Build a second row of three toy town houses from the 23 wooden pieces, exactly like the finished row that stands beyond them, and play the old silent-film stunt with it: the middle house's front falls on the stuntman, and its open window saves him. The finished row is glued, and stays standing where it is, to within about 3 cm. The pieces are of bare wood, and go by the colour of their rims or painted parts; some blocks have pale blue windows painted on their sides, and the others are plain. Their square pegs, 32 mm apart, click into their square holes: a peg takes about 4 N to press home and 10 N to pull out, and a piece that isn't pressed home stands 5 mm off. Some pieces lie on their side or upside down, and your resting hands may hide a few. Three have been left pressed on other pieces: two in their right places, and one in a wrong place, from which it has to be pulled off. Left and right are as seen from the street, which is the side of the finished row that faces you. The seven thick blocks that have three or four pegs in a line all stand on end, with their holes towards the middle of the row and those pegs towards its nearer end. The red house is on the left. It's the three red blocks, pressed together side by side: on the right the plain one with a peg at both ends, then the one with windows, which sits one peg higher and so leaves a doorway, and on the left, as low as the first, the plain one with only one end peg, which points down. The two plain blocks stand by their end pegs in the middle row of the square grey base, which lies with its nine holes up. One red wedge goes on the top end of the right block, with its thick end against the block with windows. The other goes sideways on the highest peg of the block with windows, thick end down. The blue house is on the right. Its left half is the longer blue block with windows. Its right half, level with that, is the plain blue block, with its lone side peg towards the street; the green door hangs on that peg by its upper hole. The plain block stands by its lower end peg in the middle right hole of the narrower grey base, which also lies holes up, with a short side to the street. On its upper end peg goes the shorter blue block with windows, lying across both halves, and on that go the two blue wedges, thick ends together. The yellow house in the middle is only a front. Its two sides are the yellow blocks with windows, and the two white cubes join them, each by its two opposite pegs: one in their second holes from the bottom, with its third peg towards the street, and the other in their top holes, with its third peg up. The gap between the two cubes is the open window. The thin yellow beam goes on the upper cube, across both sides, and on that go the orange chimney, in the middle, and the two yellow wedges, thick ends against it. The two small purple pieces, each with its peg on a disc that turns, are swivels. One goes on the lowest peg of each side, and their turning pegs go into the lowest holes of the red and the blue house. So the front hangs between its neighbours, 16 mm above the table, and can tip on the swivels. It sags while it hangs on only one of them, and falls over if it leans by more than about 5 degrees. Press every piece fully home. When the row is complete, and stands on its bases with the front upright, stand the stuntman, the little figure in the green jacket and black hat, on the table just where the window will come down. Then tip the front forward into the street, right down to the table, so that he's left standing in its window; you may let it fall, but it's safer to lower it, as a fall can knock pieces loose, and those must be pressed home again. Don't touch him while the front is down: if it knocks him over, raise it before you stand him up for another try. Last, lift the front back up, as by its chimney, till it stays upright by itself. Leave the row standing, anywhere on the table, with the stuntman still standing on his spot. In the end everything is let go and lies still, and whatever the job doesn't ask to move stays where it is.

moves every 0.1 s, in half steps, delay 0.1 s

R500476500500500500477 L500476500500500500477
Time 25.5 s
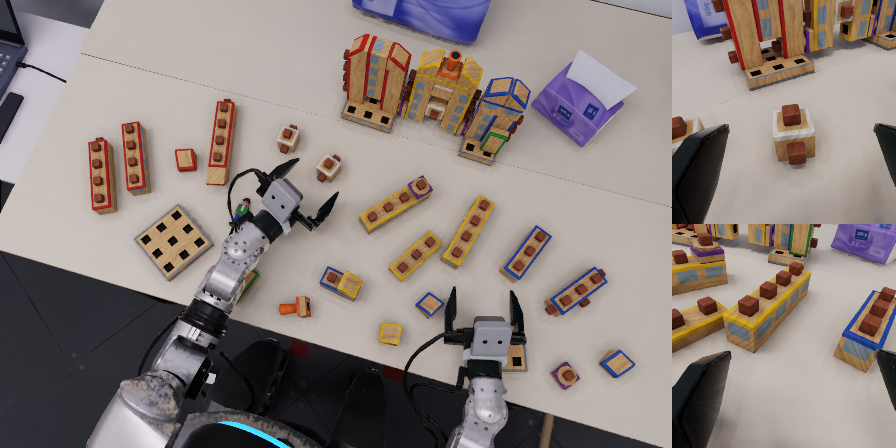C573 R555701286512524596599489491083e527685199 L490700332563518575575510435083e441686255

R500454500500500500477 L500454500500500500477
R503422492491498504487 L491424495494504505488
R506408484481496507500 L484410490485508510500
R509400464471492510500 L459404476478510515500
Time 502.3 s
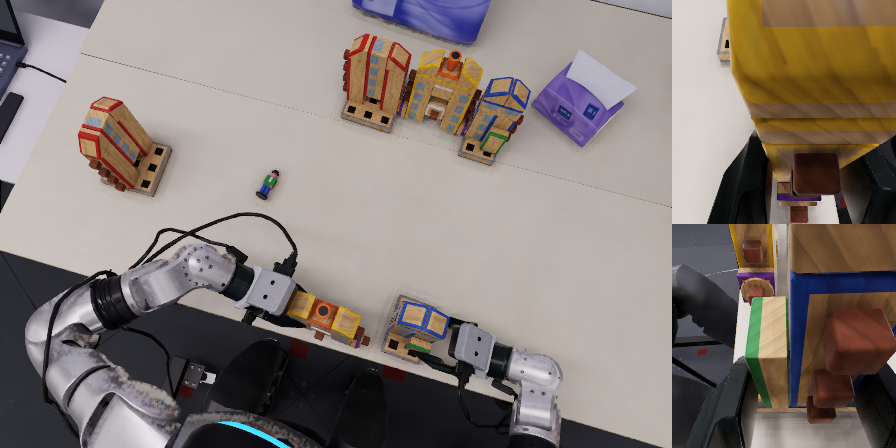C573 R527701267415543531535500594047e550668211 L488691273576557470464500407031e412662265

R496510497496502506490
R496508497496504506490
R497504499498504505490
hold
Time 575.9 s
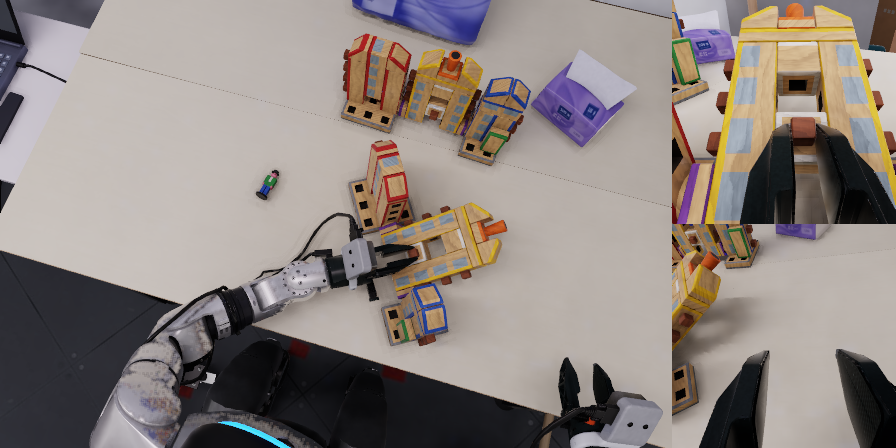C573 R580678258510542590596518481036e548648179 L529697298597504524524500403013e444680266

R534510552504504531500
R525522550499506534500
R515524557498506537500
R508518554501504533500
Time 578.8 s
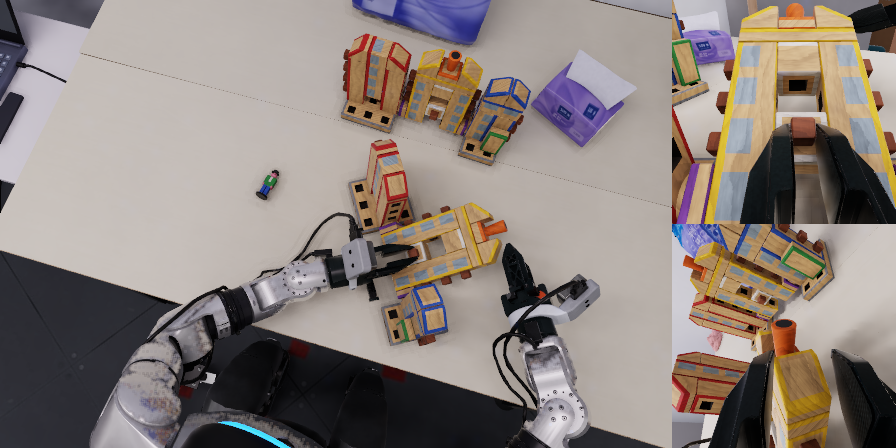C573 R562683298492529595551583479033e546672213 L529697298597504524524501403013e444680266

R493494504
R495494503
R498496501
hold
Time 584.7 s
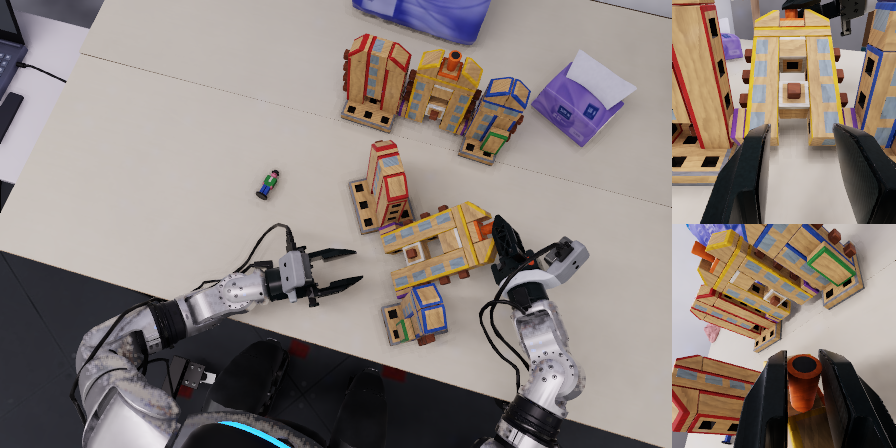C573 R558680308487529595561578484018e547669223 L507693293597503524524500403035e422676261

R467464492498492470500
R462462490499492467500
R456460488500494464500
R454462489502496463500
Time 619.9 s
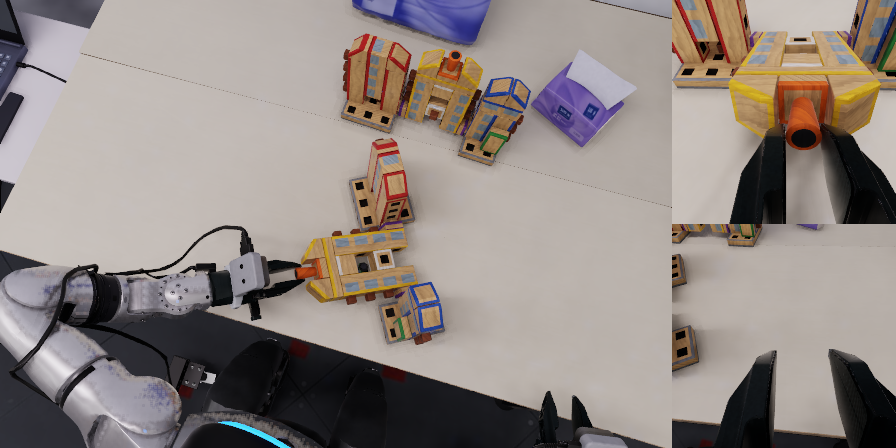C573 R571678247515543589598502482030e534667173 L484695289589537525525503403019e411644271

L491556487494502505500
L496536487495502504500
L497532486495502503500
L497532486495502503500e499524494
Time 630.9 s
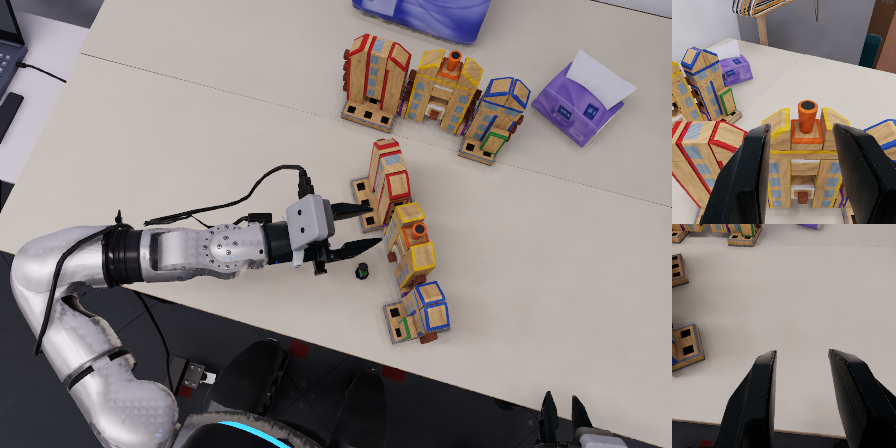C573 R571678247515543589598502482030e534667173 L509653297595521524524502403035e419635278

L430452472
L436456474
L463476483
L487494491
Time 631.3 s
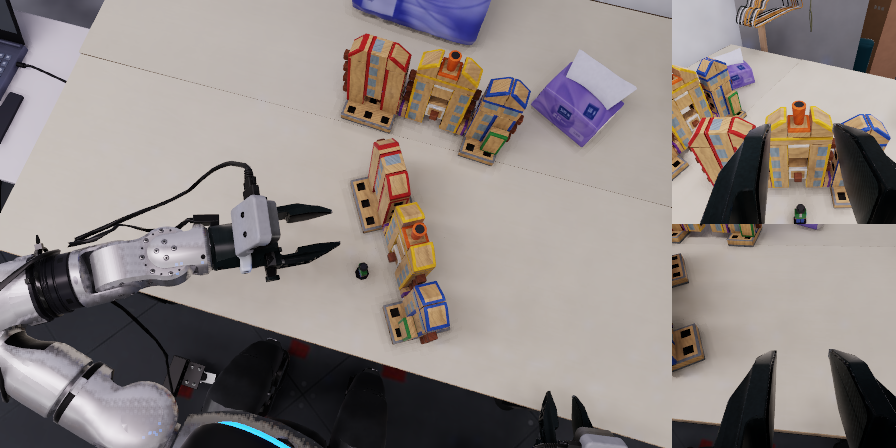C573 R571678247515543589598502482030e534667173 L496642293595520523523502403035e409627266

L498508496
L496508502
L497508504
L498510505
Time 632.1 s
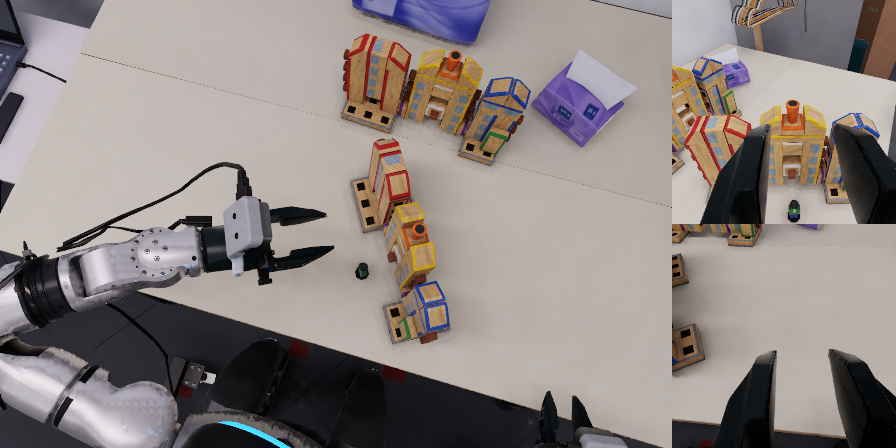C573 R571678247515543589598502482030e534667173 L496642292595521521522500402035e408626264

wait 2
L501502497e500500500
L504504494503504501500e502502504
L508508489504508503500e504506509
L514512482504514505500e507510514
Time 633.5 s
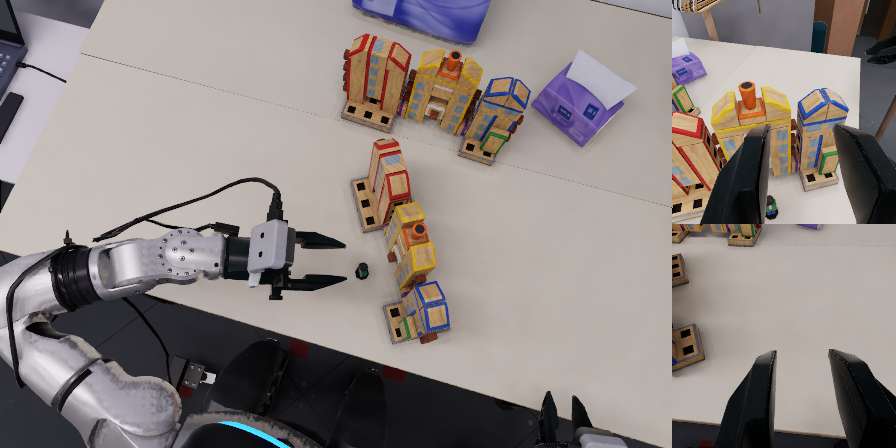C573 R571678247515543589598502482030e534667173 L500652284597525501501501400035e410638271

L486500527513496491500e496560491
L475500539512486492500e491560482
L459506553510478493500e488560470
L445510565509470496500e485558461
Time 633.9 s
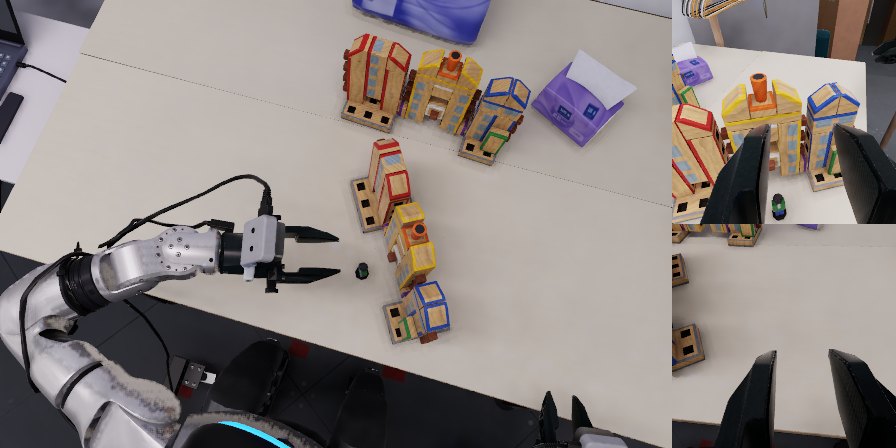C573 R571678247515543589598502482030e534667173 L498655288598520505504501400035e409650268

L431518574508464498500e483554452
L415526577506458504500e484548445
L398534574502454508500e483540437
L384540568499450512500e483532433
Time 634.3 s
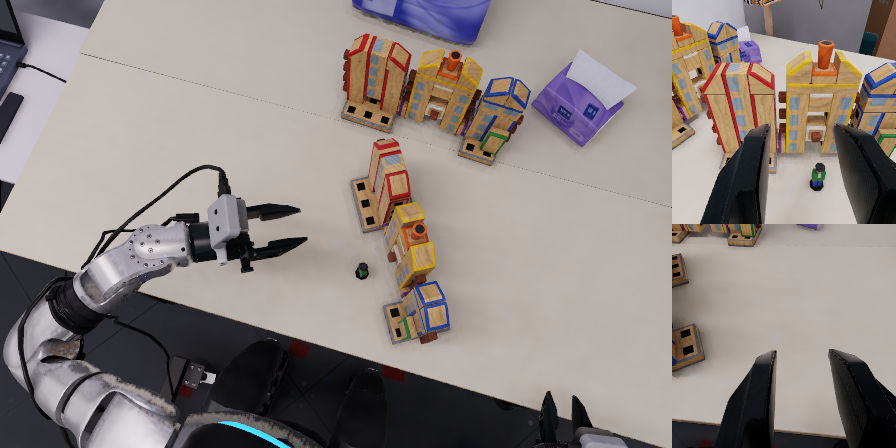C573 R571678247515543589598502482030e534667173 L485662301594520527527499404035e407660259

L372544558498450514500e484524432
L369544546495450518500e487516433
L367542534494452521500e489508436
L374538520494456521500e492502442
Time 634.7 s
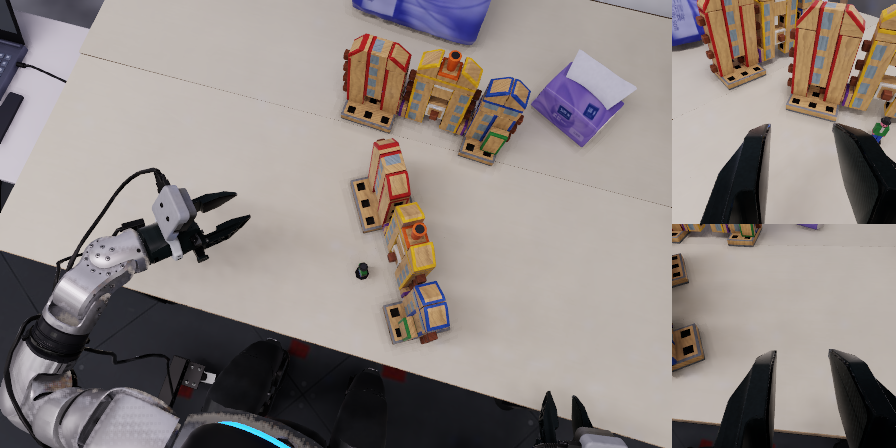C573 R571678247515543589598502482030e534667173 L462672310580529553556496417035e404665246

L386534509494462521500e492500448
L405524502495470518500e495496458
L428516499498478514500e497496470
L454508498498488510500e497496481
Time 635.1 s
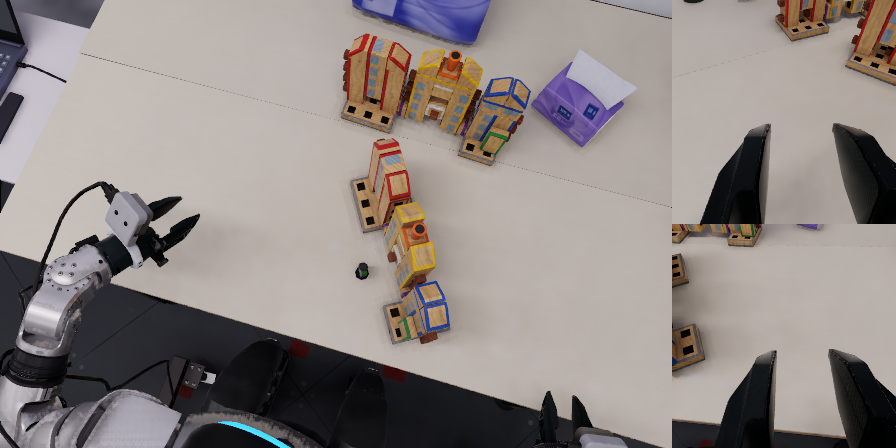C573 R571678247515543589598502482030e534667173 L442679311563540567574498432035e403665237

L479502499501496506500e498498492
L493498499
hold
hold
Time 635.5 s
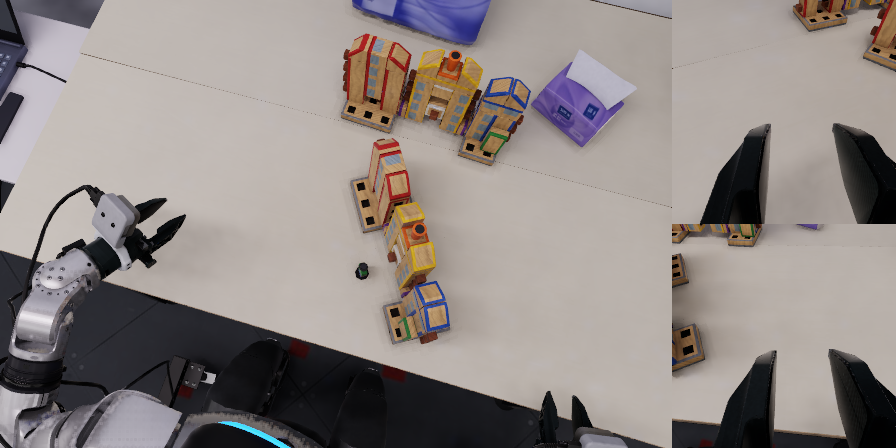C573 R571678247515543589598502482030e534667173 L438680311559541569577499436035e403665235

hold
hold
L504498498
L504496498
hold
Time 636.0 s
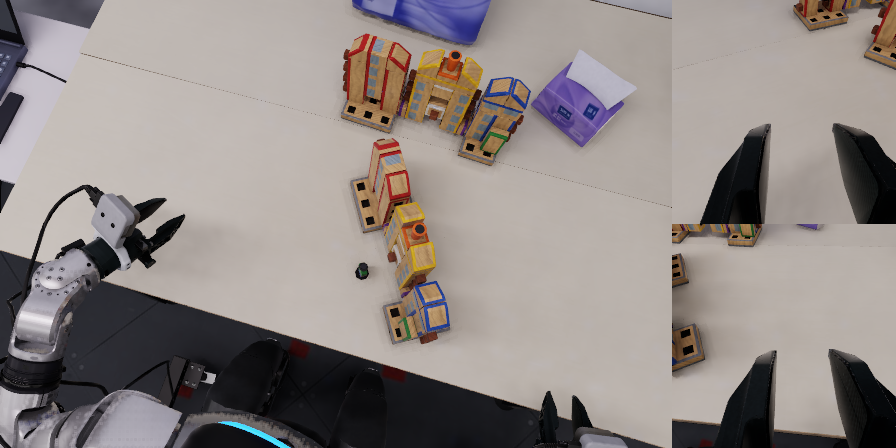C573 R571678247515543589598502482030e534667173 L438679311559542569576500435035e403665235

hold
hold
hold
hold
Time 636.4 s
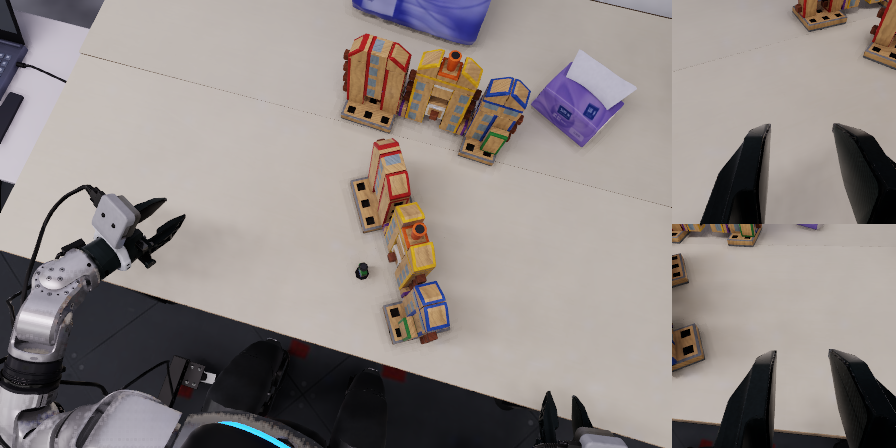C573 R571678247515543589598502482030e534667173 L438679311559542569576500435035e403665235

hold
hold
hold
hold
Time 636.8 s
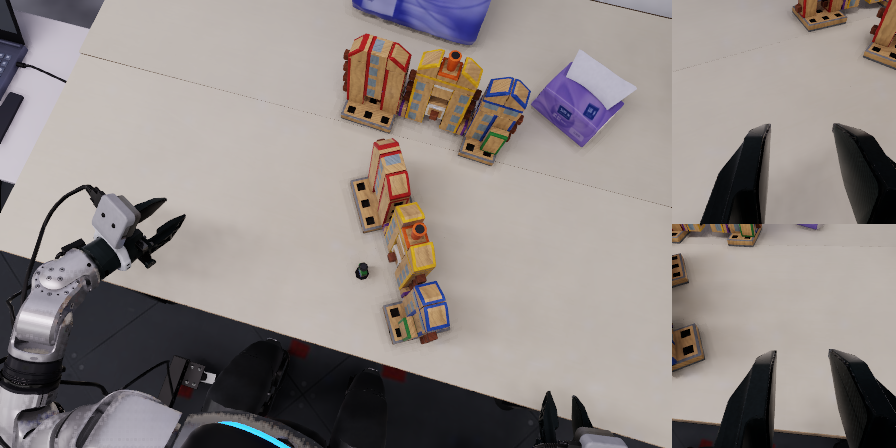C573 R571678247515543589598502482030e534667173 L438679311559542569576501435035e403665235

hold
hold
hold
hold
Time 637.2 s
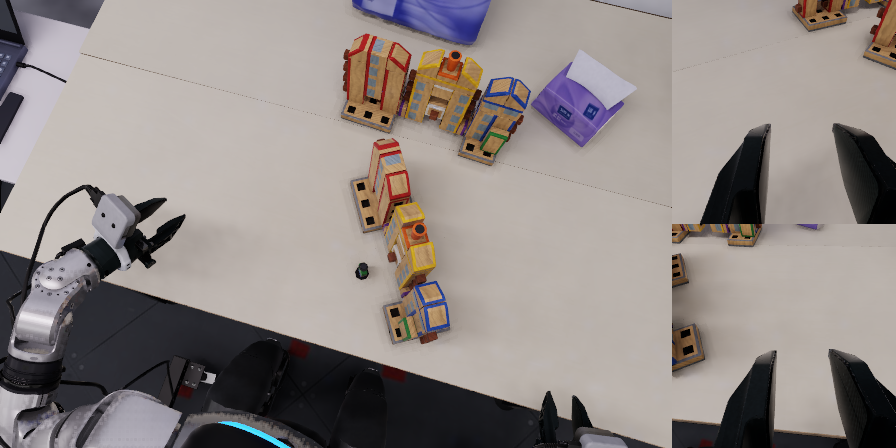C573 R571678247515543589598502482030e534667173 L438679311559542569576501435035e403665235

done
